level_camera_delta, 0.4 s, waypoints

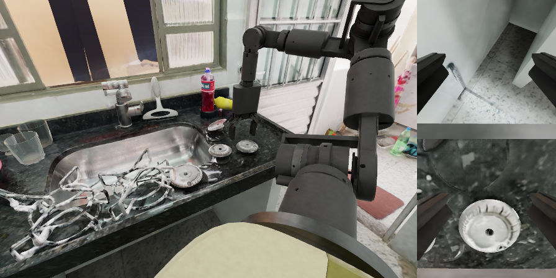R 128 401 655, 0 100 0, 94 0 33, 75. L -680 788 -109, -63 67 38, 53 1 85, 78. Base. Head -57 32. Camera 435, 0 53 85, 100 0 0

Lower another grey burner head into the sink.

R503528484501499499503 L500500500500500500500 B500500500 E500500
